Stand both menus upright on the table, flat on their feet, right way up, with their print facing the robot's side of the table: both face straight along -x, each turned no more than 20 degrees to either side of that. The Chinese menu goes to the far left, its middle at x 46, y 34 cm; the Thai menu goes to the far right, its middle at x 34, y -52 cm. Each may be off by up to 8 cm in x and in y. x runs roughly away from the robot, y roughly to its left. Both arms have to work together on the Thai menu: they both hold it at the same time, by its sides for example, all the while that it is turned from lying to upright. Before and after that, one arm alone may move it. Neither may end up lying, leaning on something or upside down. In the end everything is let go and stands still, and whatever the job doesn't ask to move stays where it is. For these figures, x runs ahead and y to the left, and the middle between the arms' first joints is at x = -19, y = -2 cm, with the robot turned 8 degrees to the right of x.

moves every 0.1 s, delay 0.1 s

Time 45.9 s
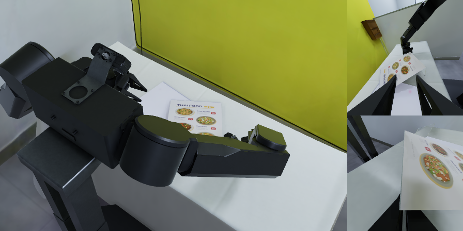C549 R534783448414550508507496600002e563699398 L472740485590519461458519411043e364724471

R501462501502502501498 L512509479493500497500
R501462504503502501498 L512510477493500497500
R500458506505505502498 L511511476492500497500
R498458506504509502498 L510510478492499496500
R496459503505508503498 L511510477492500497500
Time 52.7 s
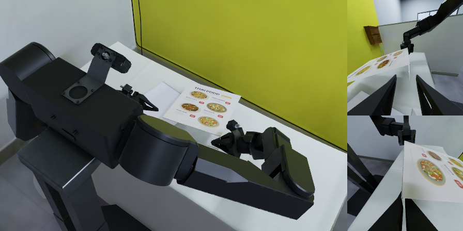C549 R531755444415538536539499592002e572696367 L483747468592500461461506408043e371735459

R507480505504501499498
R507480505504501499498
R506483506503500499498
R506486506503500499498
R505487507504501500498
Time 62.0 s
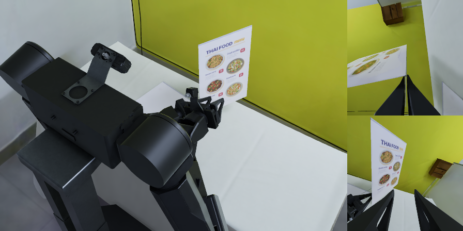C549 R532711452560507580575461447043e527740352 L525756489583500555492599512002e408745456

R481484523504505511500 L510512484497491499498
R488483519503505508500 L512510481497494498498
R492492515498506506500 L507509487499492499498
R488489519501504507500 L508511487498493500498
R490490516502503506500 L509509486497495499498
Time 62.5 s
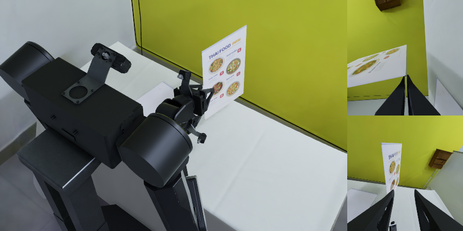C549 R523704461565516574575477438043e514747369 L528759487572500569490599511002e415747450

R496496509500502503500 L506506488498498499498
R497497508500502502500 L504505490498499500498
R497495508500503502500 L503504491499499499498
R495495510500502503500 L504503489499499498498e506498503
R496495509500502502500 L505503489e506498505
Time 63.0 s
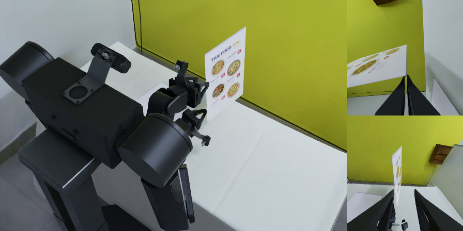C549 R520702465568520571574482435043e507748379 L528761486567500574489599509002e418747448

R498495507500502501500 L507501489499501500498
R497496508500502502500 L506499493
R498496507 L506497493500500498498
R499497505 L507496493
R502498502 L507496492
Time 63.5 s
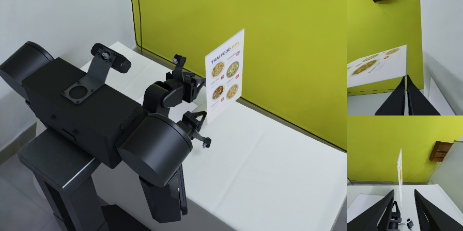C549 R519701467569522569572484433043e503747384 L528763485567502574488599509002e419747448

R502499502 L507496492
R502499502 L506495492
R502499502 L506496492
R502499501 L506496493
L504498496
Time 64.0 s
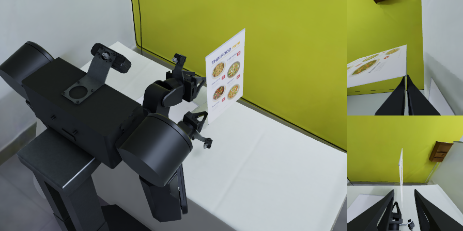C549 R519700467569522569572484433043e503747384 L530762484568500574489599509002e420747448

hold
hold
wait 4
R504501506500501501500
R508502513
R514505523499501501500
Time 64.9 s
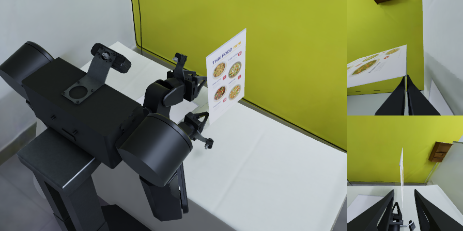C549 R521701469570523568572483432043e504747386 L530762483568501574490599509002e421747448

R519507528
R513505520
R514506517 Le500498508
R517508520 Le500497509
R518508519499502500491e521491510
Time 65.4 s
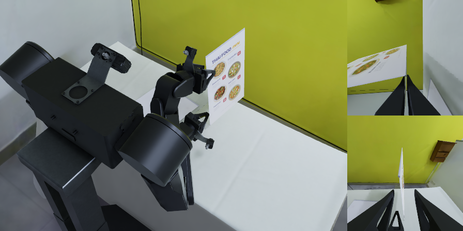C549 R529704480569523568572484432043e509744391 L531761482568501573491599507002e421746449

R514505512499502500491e521492508 L495502504
R503503507499499499461 L496503503
R495503504499498500466 L497502501
R494502502500498500481
R497500500 L498500502
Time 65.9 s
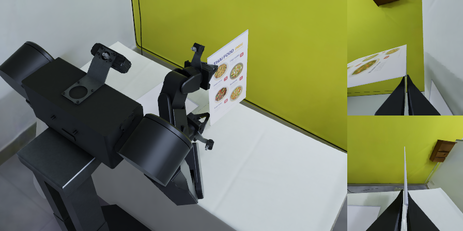C549 R533705483571523566570483431005e515742394 L531761482569500573490599509002e421746450

R497501500 L498500502
R497501499 L498500502
R498501499 L499500502499499500529
L499500502499499500529
L500501500500500501521
R498498500 L500506498
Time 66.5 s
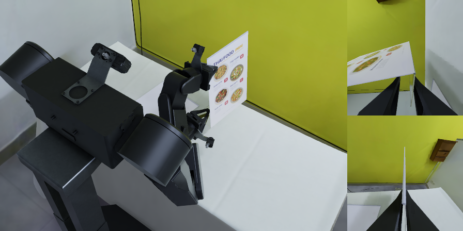C549 R533706483571525566570483431004e515742393 L531760483567499574492599508029e421746450

R498496501 L499506498
R499496501 L499505498
R499497501 L499504499
R499497501 L492504491500500501515
R499497500 L485503483500500500515
R499497500 L474501475498501500508
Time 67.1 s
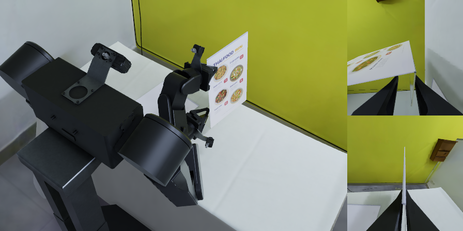C549 R533706483571524566570483431004e515742393 L528760483567499575491599509043e418746449

R499497500 L469499471495502499500e466505490
R499497500e509496503 L473494477495502498500e469503493
R504499498500502500497e510496502 L476486493491503497500
R509500497499504499496 L474481504484503495500
R510503496499505500496 L479480508491501495500
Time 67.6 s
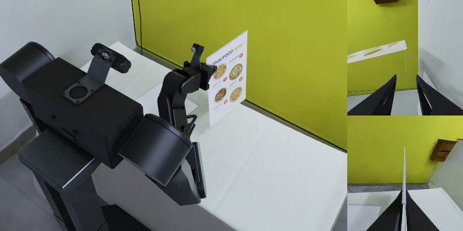C549 R533705483571524566570484430004e516741394 L515759476570511570492599493043e405747447

R519507493498510500497 L478480512491500496500
R531510488497516500497 L477483510485502496500
R526509491498512501497 L480480508492501496500
R525509493498512501497 L478481512492501497500
R530509490498515500497 L478484510485502496500
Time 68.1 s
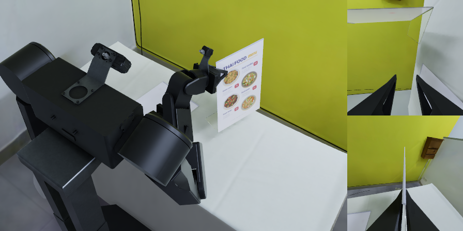C549 R542707478582524552557481420004e516741394 L506754481573522565495596473043e392745450

R527508491498513501496 L479481511491500496500
R528510491498513501496 L479482513492500497500
R531509489498515500497 L479484509486502496500
R529509491498513501497 L479483511492501497500
R529510491498513501496 L478483514492500497500
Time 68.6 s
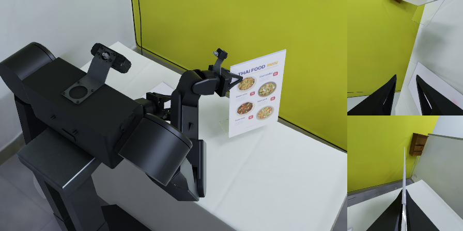C549 R556710473591524533538479410004e517741395 L496747488575530559499589455043e383742452

R532510489498515500497 L479486509486502497500
R529510491497513501497 L479483512492501497500
R530510490497513501496e498498508 L480484513494500498500
R533511488498514500496e498497509 L483489506489501498500
R530512489498513502497 L484489508493500498500
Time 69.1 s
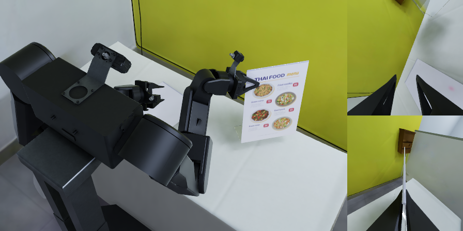C549 R570712469596524512518477404004e518739398 L488742491579539547500577436043e375738456

R531512489497513501497 L487492507497500499500
R533511488498515500496 L492497502496501499500
R533511489497514500497 L494497500497500499500
R533513489496513501496 L495499500
R534514487496513501496 L498500497
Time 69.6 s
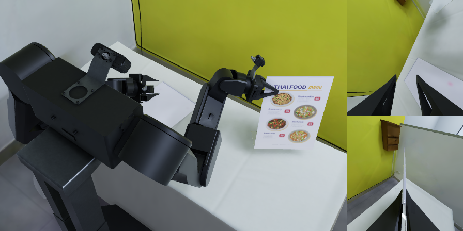C549 R584715464597523491497476403004e521735403 L484739494579540546502574433043e372736457

R534514487497513501496 L498501497
R535514485496514500496 L499501497
R537515484496514500496 L499501497
R536516484496513501497 L499501498
R522513489497508501496
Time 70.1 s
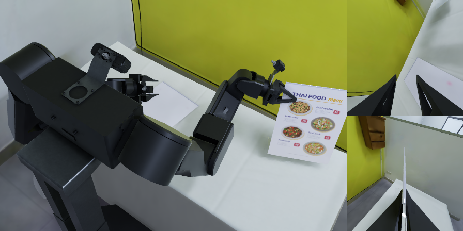C549 R600719458593522471477474406004e527730408 L484739494579540546502574432043e371736457

R516517491497506501496
R513521492498505501497
R514521493497505502496
R513516491497505501497
R512512492498505501497
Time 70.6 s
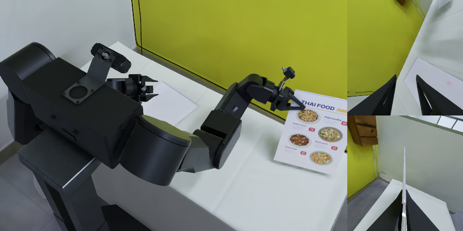C549 R605726456591522464470472409004e531726411 L484739494579540546502574432043e371736457

R509509493498504501497
R506509494498502501496
R504511494
R503512494
R502512495
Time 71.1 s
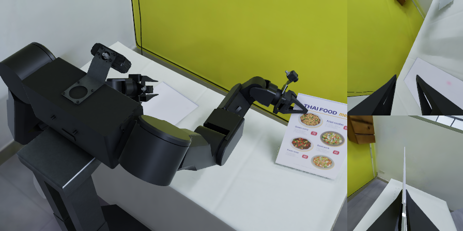C549 R607729455590523462469472409004e533724412 L484739494579540546502574432043e371736457

R502510496
R501506497
R501505497
R501505497
R500505497
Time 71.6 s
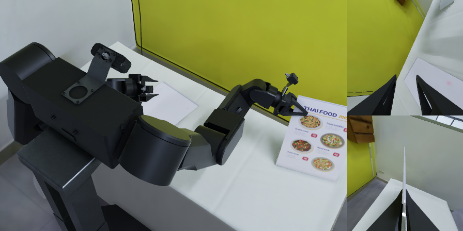C549 R608731455590522462468472409004e533723412 L484739494579540546502574432043e371736457

R501505497
R500505497
R501504497
R501503497
R501503497
R500503498
R500503498
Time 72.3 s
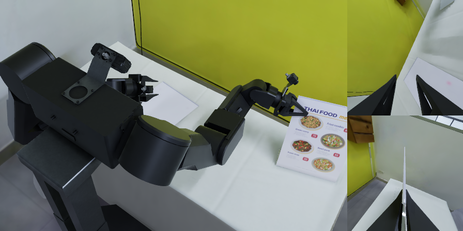C549 R608731455590522461468472410004e533723412 L484739494579540546502574432043e371736457

R500503499
R500503499
R500503499
R500503499
R500503499
R500502499
R500502499
hold
R500500499500500500527 L498499500499500500500
R500500499500500500527 L497498501497501500500
R493498503500500500534 L494494503495500499500
R485496508501500500518 L490491507495500499500
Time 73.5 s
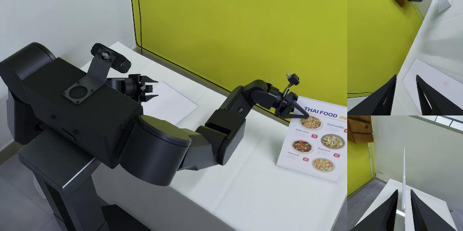C549 R608731454589521460467471410035e532724412 L483739493580542542502569428043e370736457

R473494513501498500509 L489490509495500498500
R463495518501497501500 L489492509495499499500
R464498516503497501500 L491494507496499500500
R472500510502491503500 L491493506496500499500
R477501503500485505500 L490492507494500499500
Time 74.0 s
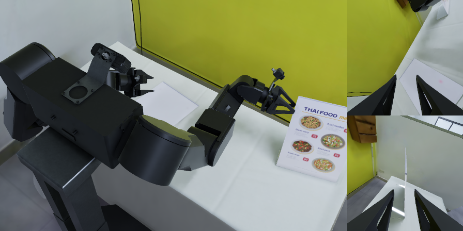C549 R596729461591523466474467409043e525729410 L480735494582544536504560420043e367733458

R476502497501482504500 L487491509493500499500
R479499496501482503500 L488490509494500499500
R482493498501482502500 L487491510494499499500
R482492499502482503500 L489490508493500498500
R480494498501482503500 L488492509493500499500
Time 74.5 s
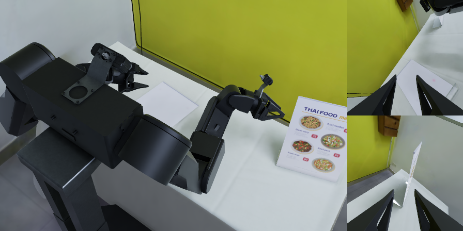C549 R587735460594534494508463407043e521739394 L475730496585545528505546411043e362729461

R480497498500481503500 L487493510493499500500
R480497498500481503500 L487494510493499500500
R481496497500482503500 L488494510493499499500
R480496498501482504500 L487496511493499500500
R480497498501482504500 L486496511492499500500
